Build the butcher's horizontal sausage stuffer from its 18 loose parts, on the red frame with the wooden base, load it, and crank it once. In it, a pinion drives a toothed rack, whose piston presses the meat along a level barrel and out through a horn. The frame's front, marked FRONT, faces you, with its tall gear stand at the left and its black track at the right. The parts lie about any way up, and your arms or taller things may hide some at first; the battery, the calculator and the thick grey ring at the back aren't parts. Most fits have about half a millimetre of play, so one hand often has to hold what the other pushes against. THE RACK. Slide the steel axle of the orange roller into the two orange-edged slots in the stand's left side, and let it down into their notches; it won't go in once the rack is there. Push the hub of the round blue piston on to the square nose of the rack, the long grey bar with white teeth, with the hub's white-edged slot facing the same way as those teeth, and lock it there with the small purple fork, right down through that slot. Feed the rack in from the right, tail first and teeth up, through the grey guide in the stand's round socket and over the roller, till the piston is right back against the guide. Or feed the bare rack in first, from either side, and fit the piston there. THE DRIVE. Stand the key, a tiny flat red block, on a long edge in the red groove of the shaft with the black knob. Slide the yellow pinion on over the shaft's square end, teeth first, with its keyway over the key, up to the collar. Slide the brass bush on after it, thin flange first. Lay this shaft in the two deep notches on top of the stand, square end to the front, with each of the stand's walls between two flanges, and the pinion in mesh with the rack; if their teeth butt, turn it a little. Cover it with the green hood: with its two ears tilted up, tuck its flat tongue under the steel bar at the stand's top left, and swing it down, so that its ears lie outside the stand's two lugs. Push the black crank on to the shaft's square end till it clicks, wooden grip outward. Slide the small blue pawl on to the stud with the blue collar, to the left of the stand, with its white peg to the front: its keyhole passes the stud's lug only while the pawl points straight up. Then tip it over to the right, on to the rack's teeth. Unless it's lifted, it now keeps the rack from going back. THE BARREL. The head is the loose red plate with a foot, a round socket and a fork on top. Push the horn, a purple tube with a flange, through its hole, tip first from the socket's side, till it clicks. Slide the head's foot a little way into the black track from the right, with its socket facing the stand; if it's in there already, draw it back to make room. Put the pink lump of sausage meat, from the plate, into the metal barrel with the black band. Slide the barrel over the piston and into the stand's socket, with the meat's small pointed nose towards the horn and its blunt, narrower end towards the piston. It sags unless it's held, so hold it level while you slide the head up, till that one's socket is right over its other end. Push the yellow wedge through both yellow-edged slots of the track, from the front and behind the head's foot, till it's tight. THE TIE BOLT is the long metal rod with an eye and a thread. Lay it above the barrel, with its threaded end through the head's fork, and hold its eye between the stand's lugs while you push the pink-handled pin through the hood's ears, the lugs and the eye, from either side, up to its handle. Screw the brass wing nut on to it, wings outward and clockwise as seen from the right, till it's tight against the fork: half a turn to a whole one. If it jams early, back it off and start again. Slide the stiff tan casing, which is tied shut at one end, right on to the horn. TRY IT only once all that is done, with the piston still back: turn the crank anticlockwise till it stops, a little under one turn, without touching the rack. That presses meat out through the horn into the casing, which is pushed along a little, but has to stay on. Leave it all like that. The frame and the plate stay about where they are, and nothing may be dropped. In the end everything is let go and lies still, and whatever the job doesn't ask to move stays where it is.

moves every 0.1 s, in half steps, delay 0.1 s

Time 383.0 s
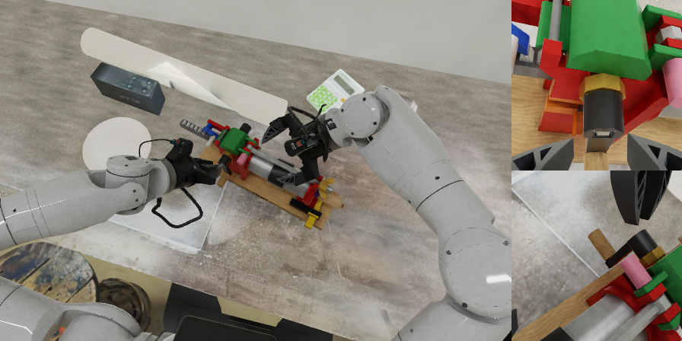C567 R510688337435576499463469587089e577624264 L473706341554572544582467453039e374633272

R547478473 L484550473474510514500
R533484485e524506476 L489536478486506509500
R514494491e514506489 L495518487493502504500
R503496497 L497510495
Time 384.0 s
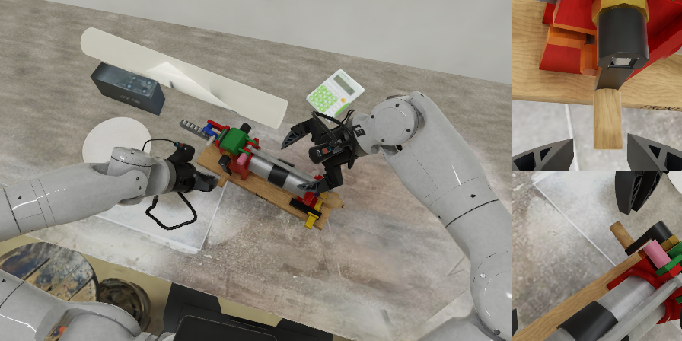C567 R519684332435576499463469587089e584624257 L471714336551581529582466453039e377630274

L525530503
L530542508
L524540505
L515532503
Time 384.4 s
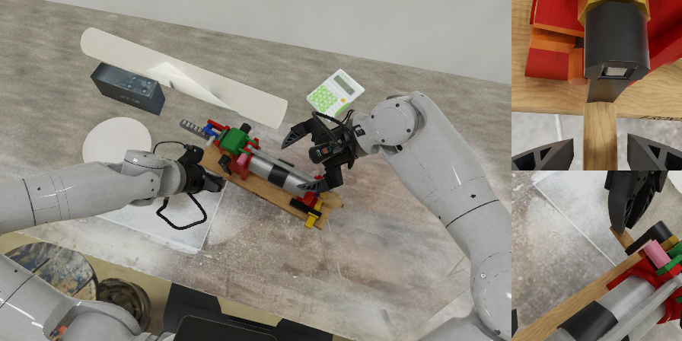C567 R519684332435576499463469587089e584624257 L476719337551581529582466453039e382628281

L507516503500500500462
L502506500500500500462
L502500500500500500476
L502500500500500500483
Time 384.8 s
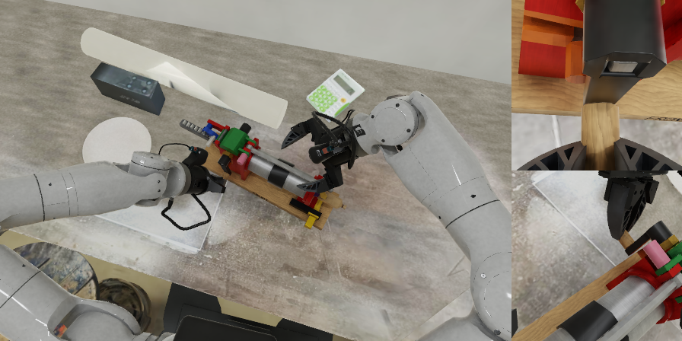C567 R519683332435576499463469587089e584624257 L477722337551581529582466453019e384627284

L500500500500500500483
L500500500500500500483
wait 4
L511496494
L522490487
L531480483
L533472483
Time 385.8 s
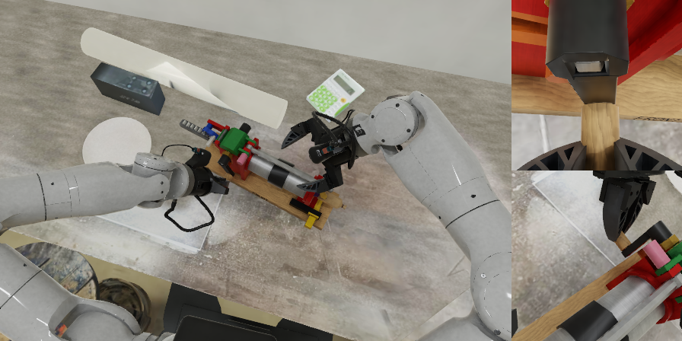C567 R519683332435576499463469587089e584624257 L480721336550581529582466454019e386626284

L530462485
L526456486
L517452492
L512448497
